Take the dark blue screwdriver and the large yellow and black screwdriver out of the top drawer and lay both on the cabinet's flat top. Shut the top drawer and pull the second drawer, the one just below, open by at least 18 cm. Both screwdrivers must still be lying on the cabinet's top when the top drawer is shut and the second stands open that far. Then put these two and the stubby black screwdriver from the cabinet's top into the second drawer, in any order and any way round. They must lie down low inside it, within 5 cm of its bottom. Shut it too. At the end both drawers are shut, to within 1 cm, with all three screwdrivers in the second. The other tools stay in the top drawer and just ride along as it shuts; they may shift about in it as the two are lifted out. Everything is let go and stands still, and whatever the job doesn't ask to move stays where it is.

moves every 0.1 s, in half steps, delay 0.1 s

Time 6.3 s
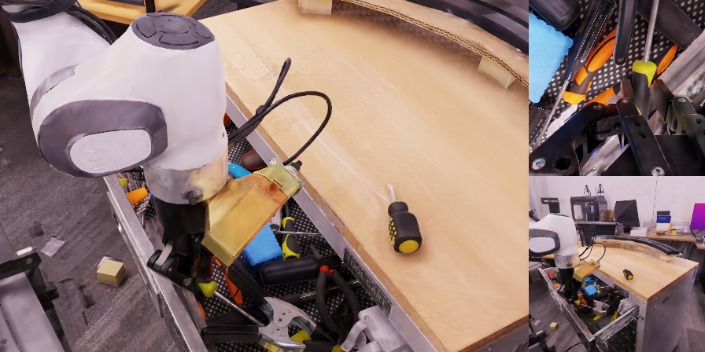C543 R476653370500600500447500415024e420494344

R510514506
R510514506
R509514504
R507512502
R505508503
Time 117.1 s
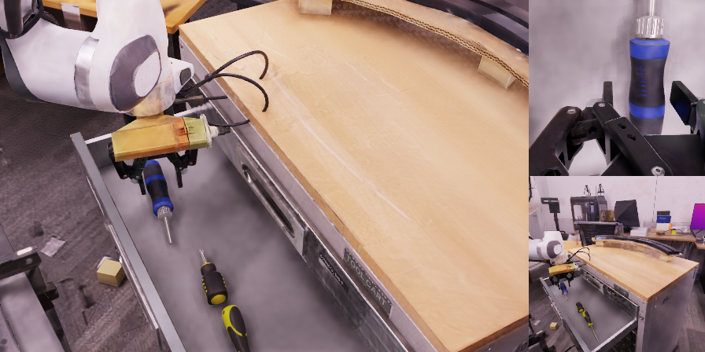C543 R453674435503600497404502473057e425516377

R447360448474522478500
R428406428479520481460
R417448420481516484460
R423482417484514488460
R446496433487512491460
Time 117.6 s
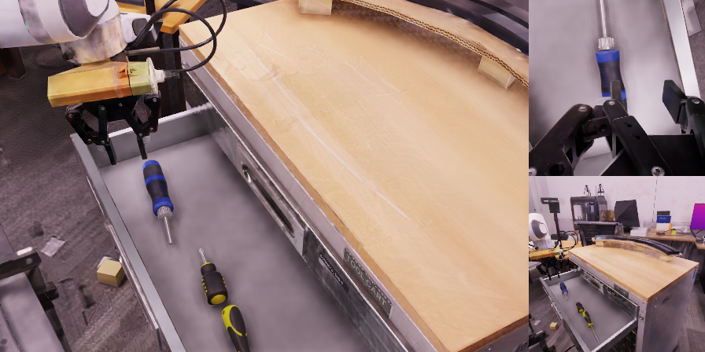C543 R443655427514598483402512484039e410501368

R449504439487512491466
R450508443487512489476
R441510441484512488486
R453506454489510490495
R468528471489510488500
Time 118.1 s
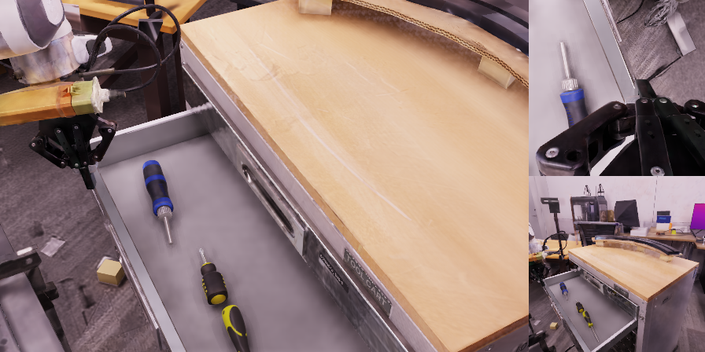C543 R431657415519595475402517490000e404500367

R486552485486510487500
R494576491484512486500
R510574508490514484500
R528566522497514480500
R543544532504514476500
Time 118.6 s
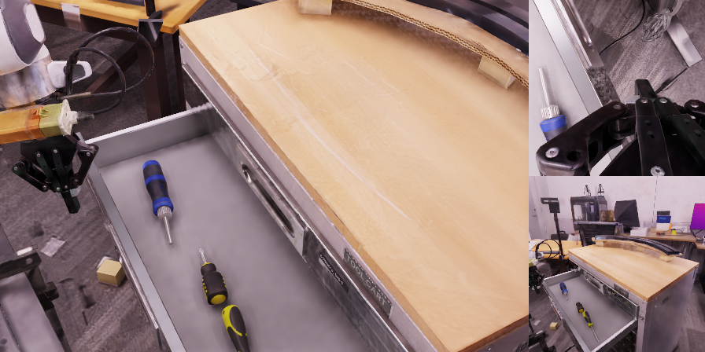C543 R426665410524592468403524497000e401503373

R549528537509512477500
R547518539511512479500
R545514538513510478500
R550516541514512476500
R561518546518514473500
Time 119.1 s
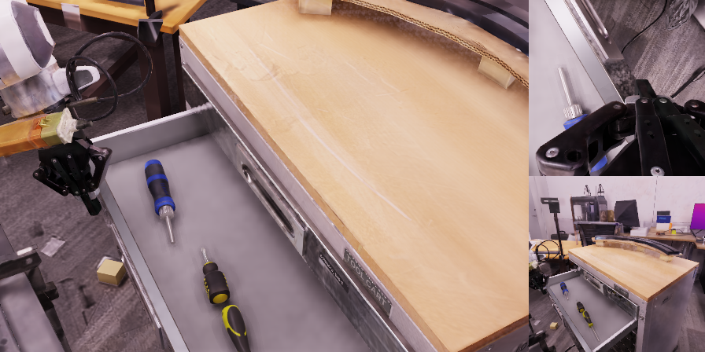C543 R433668414534589470408537508000e398508378

R580518554520518466500
R594520560523520461500e452556554
R603522562524522457500e445566560
R607522563523522455500
R607524563523522453500
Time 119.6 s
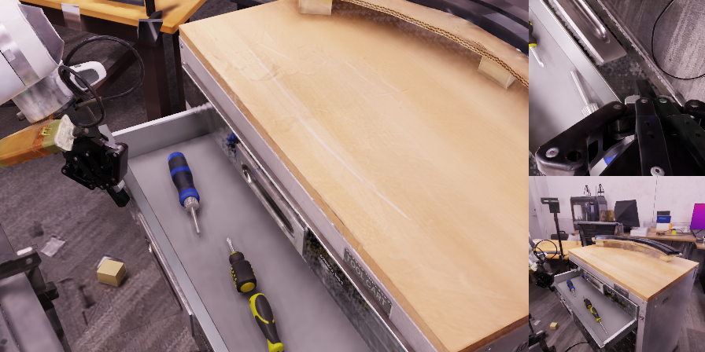C543 R444669420548585477420553527000e392512383

R609524563523520453500
R609524563524520450500
R609524563524520450500
R609524563522520451500
R609524563522520451500
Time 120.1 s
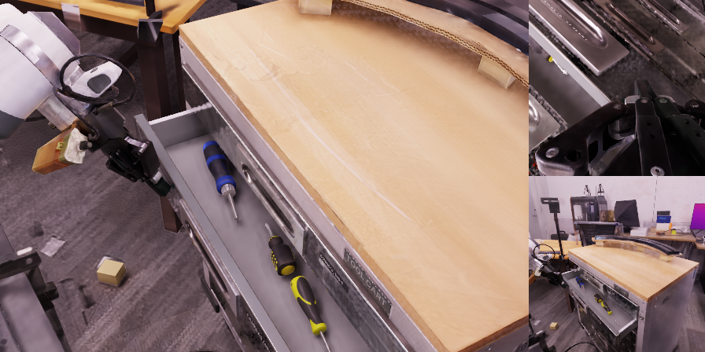C543 R459670427566573480443566549000e382524391

R600520559517518454500
R590518553514514459500
R576518545509510471500
R563516537503506481500
R554516534499502488500
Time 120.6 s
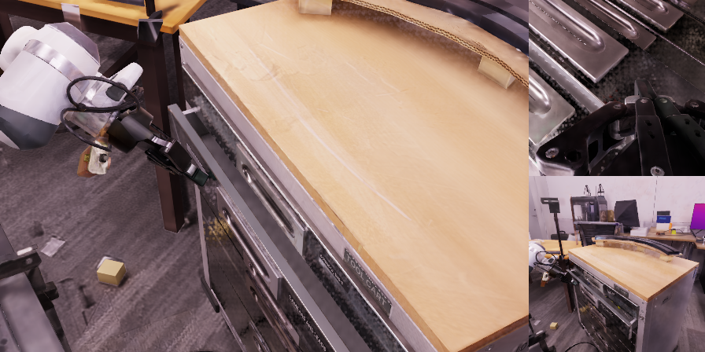C543 R473671435578559480464569563000e377537397

R549514531498502492500
R539514525
R537514524
R535514524
R535514522
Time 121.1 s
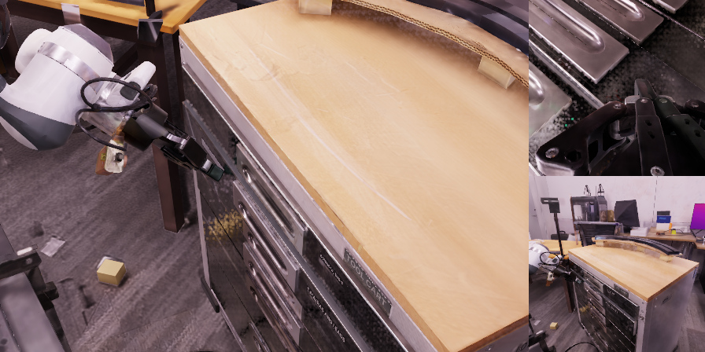C543 R479672438580556481467569564000e379542399

R530514519494500500500
R530514519494500500500
R530514519492498500500
R530514519492498500500
R532514521492498500500
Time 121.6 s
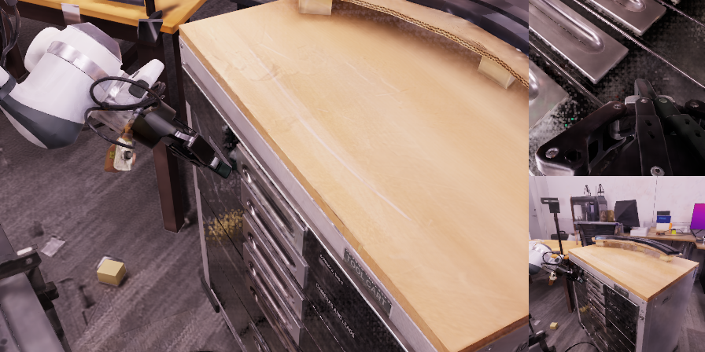C543 R481672439580556481468569565000e380543400

R527514518492498500500
R527514518492498500500
R527514518492498500500
R527514518492498500500
R527514518492498500500
R527514518492498500500
R527514518492498500500
R527514518492498500500
R527514518492498500500
R527514518492498500500
R527514518492498500500
R527514518492498500500
R506510507492498500500
R486506495492498500500
R461498483492498500500
R436490469492498500500
R418484455494500501500
R415448450494502501540
